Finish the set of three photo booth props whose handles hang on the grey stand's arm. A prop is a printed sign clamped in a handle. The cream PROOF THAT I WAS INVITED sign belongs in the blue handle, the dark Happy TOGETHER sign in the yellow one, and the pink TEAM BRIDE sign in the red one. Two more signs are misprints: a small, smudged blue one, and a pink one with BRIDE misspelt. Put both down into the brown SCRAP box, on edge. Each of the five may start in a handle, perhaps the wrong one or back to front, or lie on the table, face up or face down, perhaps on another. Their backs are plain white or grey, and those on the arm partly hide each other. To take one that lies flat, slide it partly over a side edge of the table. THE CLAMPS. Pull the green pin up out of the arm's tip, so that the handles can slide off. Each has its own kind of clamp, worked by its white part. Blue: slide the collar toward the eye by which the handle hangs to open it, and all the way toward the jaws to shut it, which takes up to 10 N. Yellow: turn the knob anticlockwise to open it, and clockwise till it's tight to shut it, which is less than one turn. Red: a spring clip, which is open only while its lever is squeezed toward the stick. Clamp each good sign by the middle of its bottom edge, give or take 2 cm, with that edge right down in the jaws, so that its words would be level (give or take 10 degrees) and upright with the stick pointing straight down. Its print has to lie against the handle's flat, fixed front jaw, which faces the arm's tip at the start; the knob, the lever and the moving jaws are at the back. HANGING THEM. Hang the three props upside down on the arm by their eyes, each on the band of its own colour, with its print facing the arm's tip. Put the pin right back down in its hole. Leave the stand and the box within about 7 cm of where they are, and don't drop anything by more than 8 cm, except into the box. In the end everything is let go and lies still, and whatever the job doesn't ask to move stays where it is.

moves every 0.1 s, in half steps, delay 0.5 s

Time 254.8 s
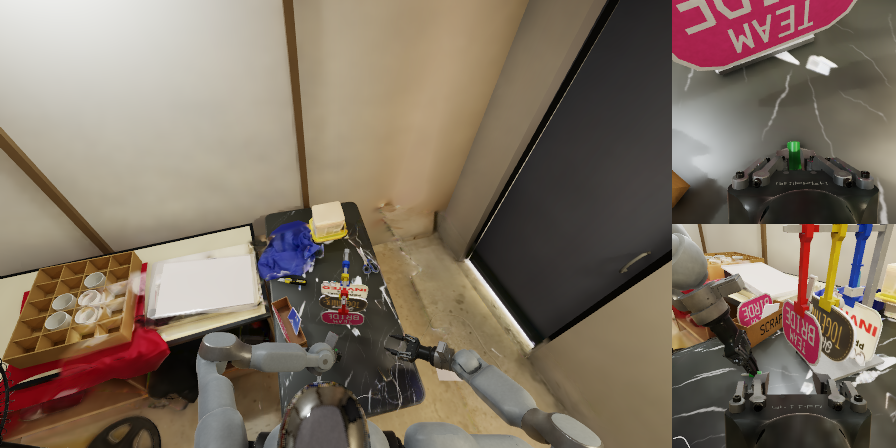C548 R553803360419542542546500589053e640715263 L504848364520591538589500454015e406744325

hold
L497456493
L493410489502502498490
L496382499512506488490
L495384503519510479490
L493388505524510475490e415474447
L497388508524512475490e418478438
L495390505524512473490
L491388509526512473490
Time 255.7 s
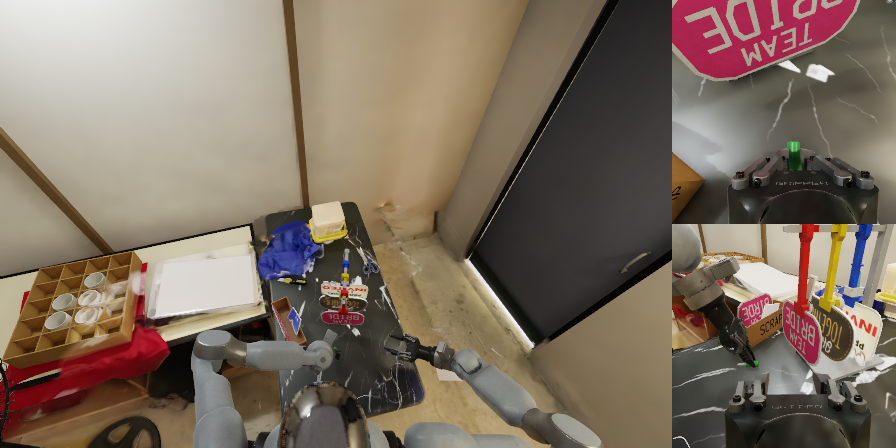C548 R553803360419542542546500589053e640715263 L503837364521590539589500454015e401740325

L491388507526512475490
L492386511526510475490
L490388511524510475490e446478424
L488388512526510475490e451480420
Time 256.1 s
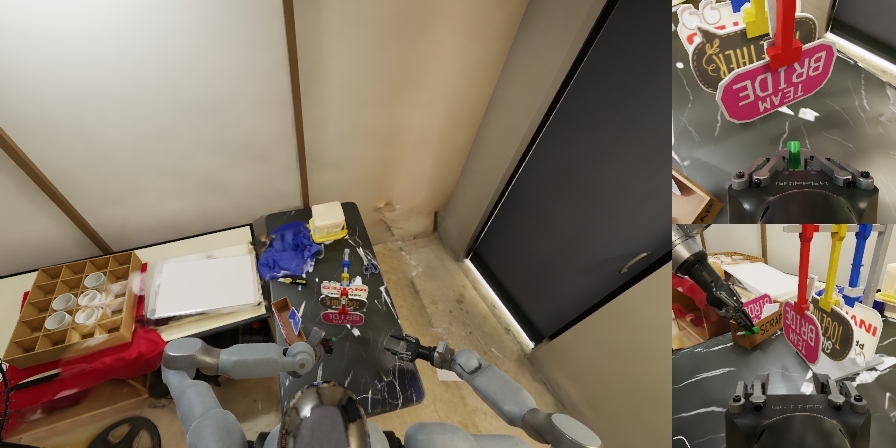C548 R553803360419542542546500589053e640715263 L501814366538577551584493447015e385733315

L488390512526510473490
L488390512526512473490
L486394514526510475490
L486394516525508477490
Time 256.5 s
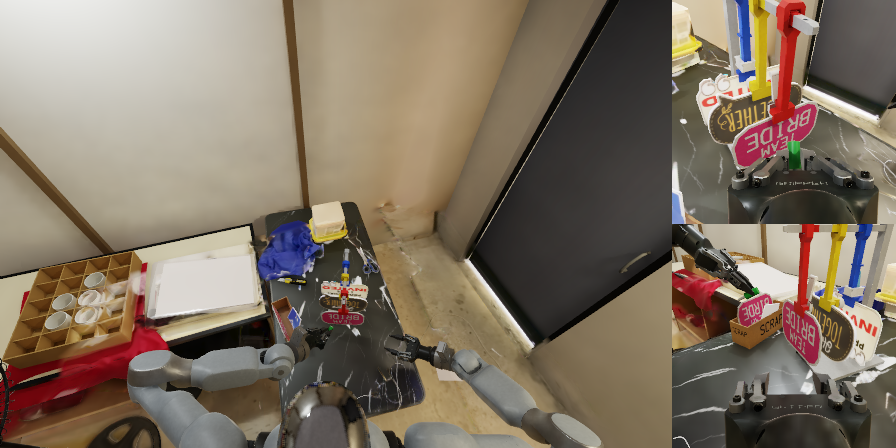C548 R553803360419542542546500589053e640715263 L499791369555558560578489438015e371725302

L492402515525510477490
L493408519528510476490e494504473
L497424524526508475490e499518490
L501436524526506475490
